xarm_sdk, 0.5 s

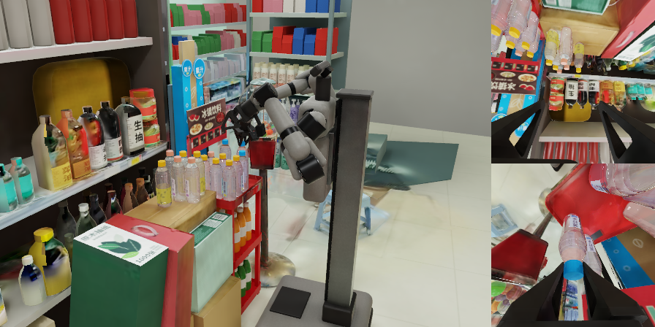R 419 -235 199, 19 -16 -97, 62 79 -1, 30. L 279 250 433, 77 -2 -63, 1 100 -2, 89. Camera -345 1682 846, 34 -88 -34, -93 -36 0
right.set_servo_cartesian([418.9, -235.0, 199.3, -179.4, 14.5, 141.9])
right.set_gripper_position(282)
left.set_servo_cartesian([278.6, 250.2, 433.3, -178.2, 50.7, -179.0])
left.set_gripper_position(844)

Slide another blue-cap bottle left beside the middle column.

right.set_servo_cartesian([421.4, -233.2, 206.2, -180.0, 15.2, 141.7])
right.set_gripper_position(174)
left.set_servo_cartesian([278.6, 250.1, 433.2, -178.1, 50.7, -179.0])
